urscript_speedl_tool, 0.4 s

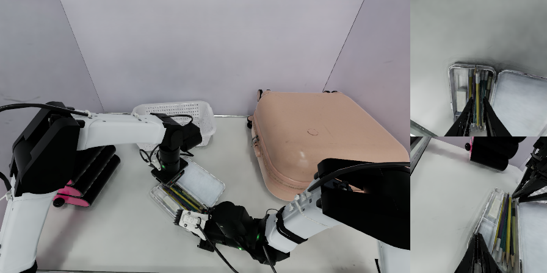R -41 575 259, -79 47 38, 26 -31 92, 0. L -109 552 388, -9 99 4, 61 2 79, 14. Camera 601, 1 66 75, 100 -2 0

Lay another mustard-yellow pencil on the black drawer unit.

speedl(in_tool([0.000, 0.000, 0.000, 0.00, 0.00, 0.00]), a=5) # right
rq_move(255) # right
speedl(in_tool([-0.001, 0.000, 0.005, 0.00, 0.00, 0.00]), a=5) # left
rq_move(219) # left
